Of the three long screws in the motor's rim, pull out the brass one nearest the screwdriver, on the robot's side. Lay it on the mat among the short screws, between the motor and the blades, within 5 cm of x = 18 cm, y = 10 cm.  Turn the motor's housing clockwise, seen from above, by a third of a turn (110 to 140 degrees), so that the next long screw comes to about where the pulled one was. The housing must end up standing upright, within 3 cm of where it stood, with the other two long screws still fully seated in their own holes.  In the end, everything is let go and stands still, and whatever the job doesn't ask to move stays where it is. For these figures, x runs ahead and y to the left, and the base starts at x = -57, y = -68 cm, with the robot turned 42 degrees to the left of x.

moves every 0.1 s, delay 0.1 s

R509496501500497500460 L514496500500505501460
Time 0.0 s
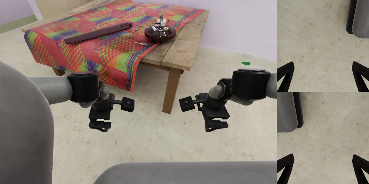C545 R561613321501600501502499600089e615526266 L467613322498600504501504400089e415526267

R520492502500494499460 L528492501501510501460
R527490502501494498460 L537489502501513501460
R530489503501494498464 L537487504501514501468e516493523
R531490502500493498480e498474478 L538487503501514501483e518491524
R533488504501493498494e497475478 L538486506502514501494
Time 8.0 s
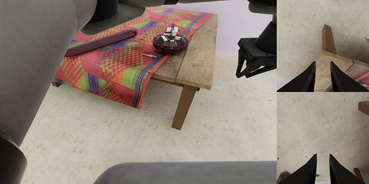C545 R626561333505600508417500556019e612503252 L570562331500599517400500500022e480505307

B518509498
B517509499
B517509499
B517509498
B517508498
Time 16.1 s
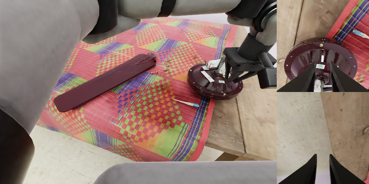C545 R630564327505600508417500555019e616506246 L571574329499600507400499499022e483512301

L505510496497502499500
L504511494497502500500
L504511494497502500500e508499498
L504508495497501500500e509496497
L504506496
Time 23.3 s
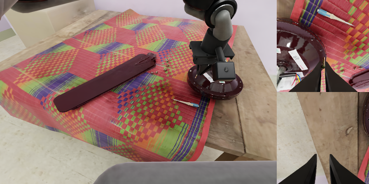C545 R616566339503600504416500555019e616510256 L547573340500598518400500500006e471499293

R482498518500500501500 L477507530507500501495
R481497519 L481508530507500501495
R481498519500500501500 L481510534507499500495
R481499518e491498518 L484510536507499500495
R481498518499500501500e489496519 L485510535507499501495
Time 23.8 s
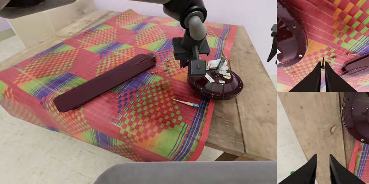C545 R608567346502600502416500555019e615513263 L538575356500595531400500500006e467501294

R480495520 L487511534507500501495
R479495521 L490512532506501501495e500516511
R480499518500499501500 L492513531506501501495e502517511
R482501518 L495515529505501500495
R482502517e486497518 L497515528504502500495
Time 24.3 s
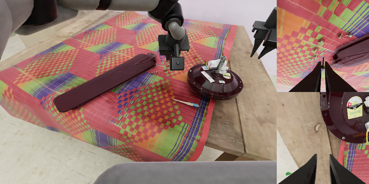C545 R599566354501600502416499554019e611513271 L529579374498591542400499498006e466507297

R483504515499500500500e485495517 L499515524503502500495
R487499513 L502512516502501500495
R489498511 L506514508
R494505508500500501500 L508515505
R495506507 L507515503
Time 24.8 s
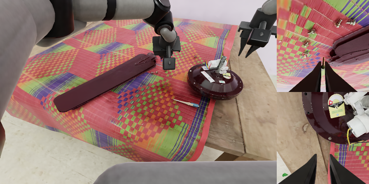C545 R594568359500600500416500553019e606512276 L526585383498589545400500497006e468512300

R495506505e491495506 L506513502
R495505504e490492505 L506510502
R496500505 L506509501
R494496506 L507508501
R497501504 L507508501
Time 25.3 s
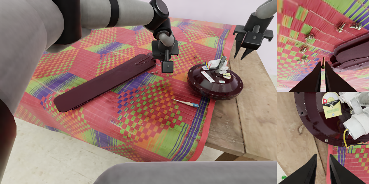C545 R592572360500600499416500554019e604512279 L526589384498589545400500497006e470515302

R497502504 L507508500
R496502504e493496504 L507507500
R497502503e492495504 L507505500
R498499502 L507503499
R497494504 L507502498
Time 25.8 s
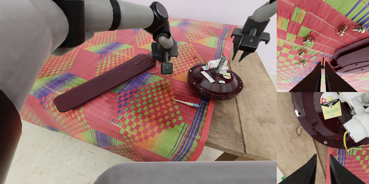C545 R592573361500600499416501554019e602511280 L526591385498590545400500497006e471517302

R498496503 L507501498
R498498502 L507501498
R498498501 L506501499
R499498501 L504501499
hold
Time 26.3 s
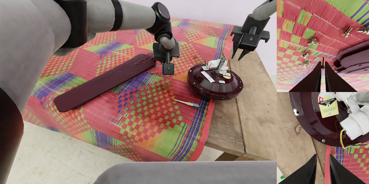C545 R591573361500600500416500554019e602511280 L528592385499589545400499499006e471517302

hold
hold
R500502500 L500499500501500500514
R500505500 L500499500501500500509
R501507500 L498494500500500500507
R501508499 L499488499
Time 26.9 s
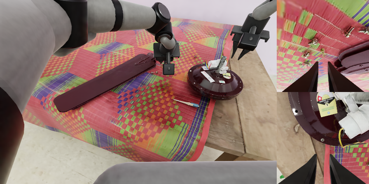C545 R591573362499600501416499554019e602511280 L528592385499589545400499499014e471516302

R501509498 L495477494
R501510498 L491466491
R502510498498501500500e497499502 L485464492
R503510498e496499502 L475470490
R501507499 L470476485
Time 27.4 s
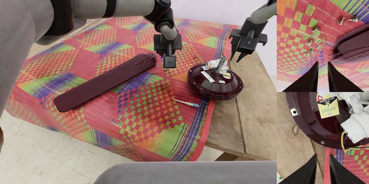C545 R592577361500600499416500554019e602511280 L527579380502589545400501501014e466509298

R498503500 L467479485
R500505499500501499500 L465480485
R501508499 L467481483
R502508499 L469482484
R502506499 L477487491
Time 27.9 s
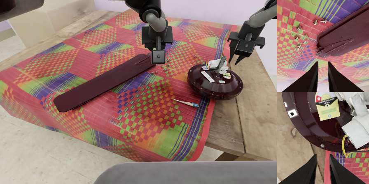C545 R591578362499600500416499554019e601511281 L513570372500589545400500500014e456501290

R502506499 L482490491
R502507498 L485492489
R503507498 L484492489
R502507498 L485492493
R502506498 L487494493
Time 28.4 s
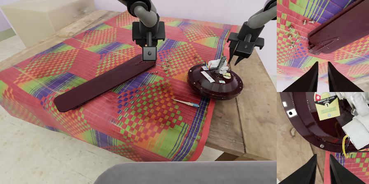C545 R591579362499600500416499554019e601512281 L508566369499589546400499500014e452498285

R502506498 L490496494
R502506498 L491496494
R502506498 L492497494
R502505498 L492497495
R502505498 L492497495
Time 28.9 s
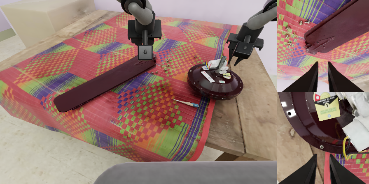C545 R591580362499600500416499554019e601512281 L505564368499589546400499500014e450496282

R502504499 L492497494
R501502499 L494498495
L495499497
L497501498
L497501498
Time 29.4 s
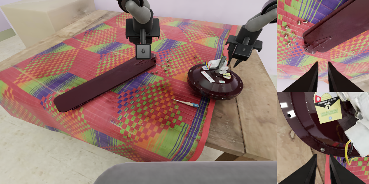C545 R591581361500600499416500554019e601512281 L504563367499589546400499500014e449496281

L496501498
L496500498
L497500498
hold
hold
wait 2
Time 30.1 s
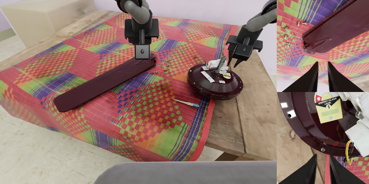C545 R591581361500600500416500555019e602512281 L503563366499589545400500499014e449495280

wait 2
R501502499
R502504498
R503504498501500500500
R502505499
R501506499
R500507500
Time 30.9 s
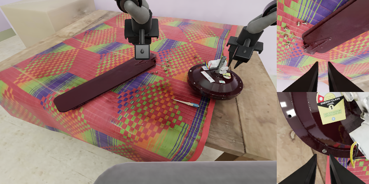C545 R592582361499600501416499555019e602512280 L503563366499589545400500499014e449495280

R500506500
R500506500
R500505500
R499506500
R499506500
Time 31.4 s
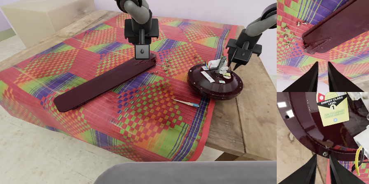C545 R592585361499600501416499555019e602513280 L503563366499589545400500499014e449495280

R499505500
R499505499
R499505500
R500500500
hold
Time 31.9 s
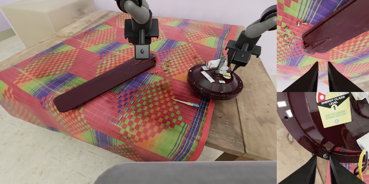C545 R592586361499600501416499555019e603513280 L503563366499589545400500499014e449495280

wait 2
R500503500
R501505500
R500504500500500500480
R500504500500500500480
R500504498500500500492
R501504498499500499495
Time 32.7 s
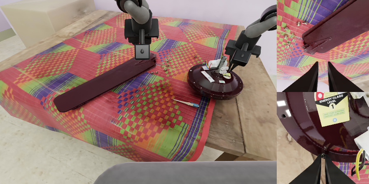C545 R592586361499600502416498555006e603513280 L503563366499589545400500499014e449495280

R500504499499500500495
R500504499499500500495
R500499498
R500493498
R505493493499504500495
R510495490500507499495
R513496482500512499495
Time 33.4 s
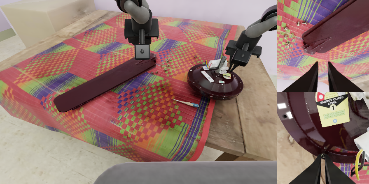C545 R593585359499600501419499558006e604512277 L503563366499589545400500499014e449495280

R512495477501515500495
R509495473501516500495
R506495473501516500495
R501495475501514500495
R498495478501512500495
